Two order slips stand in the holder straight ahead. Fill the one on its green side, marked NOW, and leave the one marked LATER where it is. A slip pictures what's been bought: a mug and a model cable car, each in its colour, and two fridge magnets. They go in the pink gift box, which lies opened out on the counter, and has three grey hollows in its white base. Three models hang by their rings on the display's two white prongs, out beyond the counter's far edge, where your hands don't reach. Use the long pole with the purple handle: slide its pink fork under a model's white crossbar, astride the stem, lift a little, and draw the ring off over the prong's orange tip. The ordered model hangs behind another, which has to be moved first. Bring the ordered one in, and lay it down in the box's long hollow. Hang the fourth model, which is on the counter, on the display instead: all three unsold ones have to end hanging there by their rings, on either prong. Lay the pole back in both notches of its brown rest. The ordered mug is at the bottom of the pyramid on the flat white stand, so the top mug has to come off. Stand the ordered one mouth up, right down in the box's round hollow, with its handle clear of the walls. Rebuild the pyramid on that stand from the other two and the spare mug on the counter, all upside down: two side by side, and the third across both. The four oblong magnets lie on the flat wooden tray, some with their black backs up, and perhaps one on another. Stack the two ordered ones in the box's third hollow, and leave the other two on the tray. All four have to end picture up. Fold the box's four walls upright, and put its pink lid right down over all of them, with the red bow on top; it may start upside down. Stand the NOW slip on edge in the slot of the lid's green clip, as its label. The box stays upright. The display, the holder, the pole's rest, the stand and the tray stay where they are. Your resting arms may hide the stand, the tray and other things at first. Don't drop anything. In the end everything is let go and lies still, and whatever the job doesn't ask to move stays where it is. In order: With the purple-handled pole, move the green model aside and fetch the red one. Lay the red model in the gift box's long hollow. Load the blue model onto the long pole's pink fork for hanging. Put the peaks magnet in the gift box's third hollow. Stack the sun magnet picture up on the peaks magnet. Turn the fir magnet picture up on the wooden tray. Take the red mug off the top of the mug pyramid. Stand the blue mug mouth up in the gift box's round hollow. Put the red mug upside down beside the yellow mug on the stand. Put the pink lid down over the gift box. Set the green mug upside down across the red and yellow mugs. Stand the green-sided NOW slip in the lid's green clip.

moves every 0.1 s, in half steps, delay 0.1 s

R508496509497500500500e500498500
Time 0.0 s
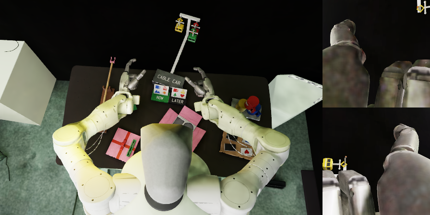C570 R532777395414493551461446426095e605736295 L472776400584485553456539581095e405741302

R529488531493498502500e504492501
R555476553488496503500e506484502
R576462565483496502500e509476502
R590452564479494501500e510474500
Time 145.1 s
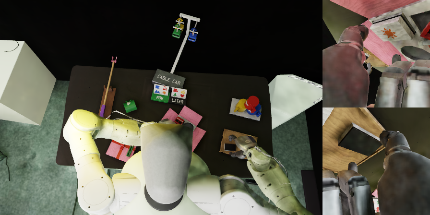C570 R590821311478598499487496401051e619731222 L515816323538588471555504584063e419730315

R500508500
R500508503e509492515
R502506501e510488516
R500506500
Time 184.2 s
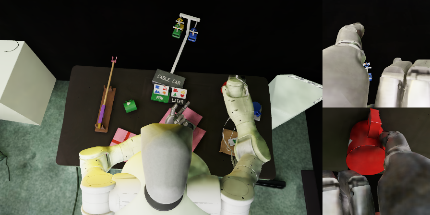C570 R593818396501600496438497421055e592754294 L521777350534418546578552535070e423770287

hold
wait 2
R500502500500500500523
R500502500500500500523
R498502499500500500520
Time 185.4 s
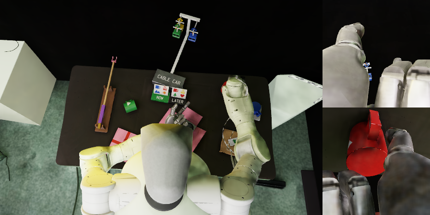C570 R593818396501600496439497421073e592754294 L521777350534418546578552535070e423770287

R503476500
R502476501
R500476500
R500476500
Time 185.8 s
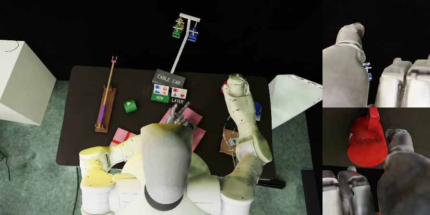C570 R593813396501600496439497421073e593754294 L521777350534418546578552535070e423770287

R503488500
hold
hold
hold
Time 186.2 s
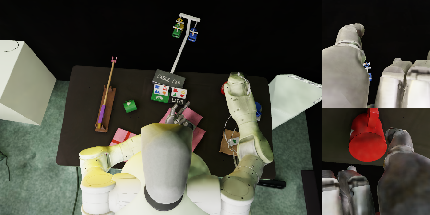C570 R593811396501600496438497421073e595753293 L521777350534418546578552535070e423770287

hold
R507500498500498503500e508496496
R528500487502496507500e529492482
R555498472506496512500e555482462
R574494454506494518500e573472443
R583486443509492520500e580460431
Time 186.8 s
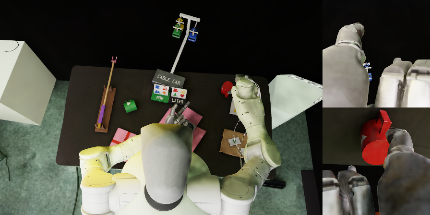C570 R601811391493600498441495419073e602750288 L521777350534418546578552535070e423770287

R584476436511492519500e580450425
R577470431508492516500e570442425
R561468436507492513500e554444435
R547470448507494511500e539452447
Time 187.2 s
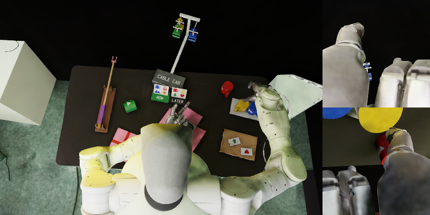C570 R616805378478598505448492415073e617740274 L521777350534418546578552535070e423770287

R528482468503496505500e522470469
R512494489e509488489
R501498498
R500498500
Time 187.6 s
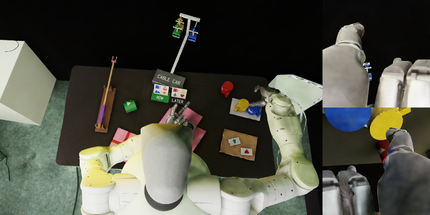C570 R621802373475597506450493414073e622734267 L521777350534418546578552535070e423770287

hold
hold
R508510486502498504500e505498491
R532530459507494511500e511490473
R552540437511492512500e514482463
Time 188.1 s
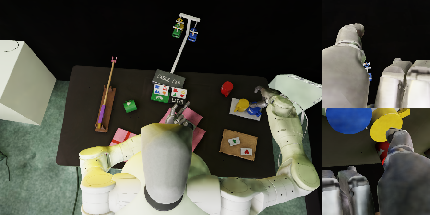C570 R622804370472596508452493413073e622734266 L521777350534418546578552535070e423770287

R546528445508494506500e512484469
R521512473e506492487
R504502495
hold
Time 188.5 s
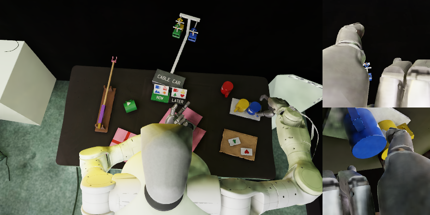C570 R629808362468594511455495411073e624731261 L521777350534418546578552535070e423770287

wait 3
R496506502 L500500500500500500505
R495512503500502500500 L500500500500500500505
R495514503
R496514502
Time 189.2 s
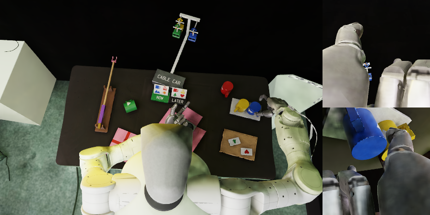C570 R629810362468594511455495411073e624732261 L521777350534418546578552535073e423770287

R496512502501502498500 Le504512482
R496510502 Le506514479
R496508502
R497508500
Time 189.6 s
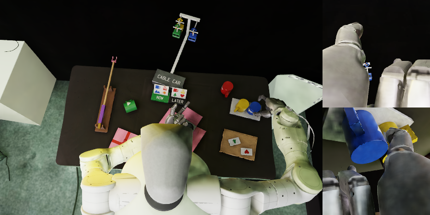C570 R628812363468594512454496411073e623733262 L521777350534418546578552535073e424771285

R497508500
R499508502
R499508502
R496508502 Le505510484
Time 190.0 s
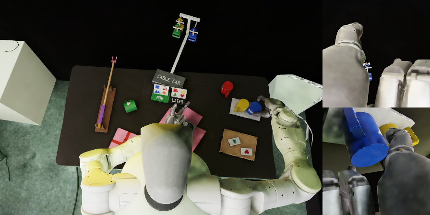C570 R627813363468594512454496411073e623734262 L521777350534418546578552535073e424772285

R496508502502502501500 Le505510484
R499506502
R497506500
R496508502
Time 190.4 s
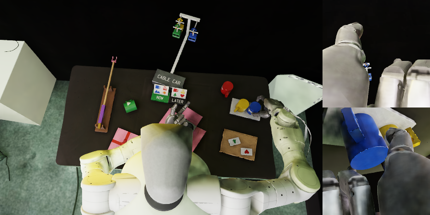C570 R627815364468594513453496412073e622735263 L521777350534418546578552535073e424773283

R497508500
R499506502
R499506502
R497504500 Le504506488
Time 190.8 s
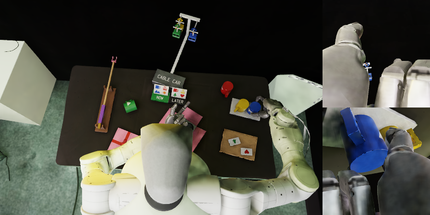C570 R626816364468594513453496412073e622736263 L521777350534418546578552535073e424773283

Le504506488
hold
hold
hold
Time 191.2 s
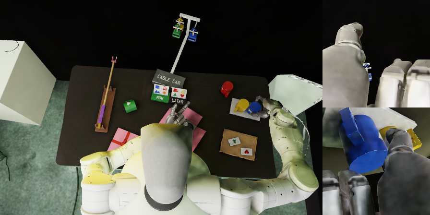C570 R626816364468594513453496412073e622736263 L521777350534418546578552535074e425773282

hold
R500500500500500500460
R500500500500500500460
R500500500500500500460
R500500500500500500460
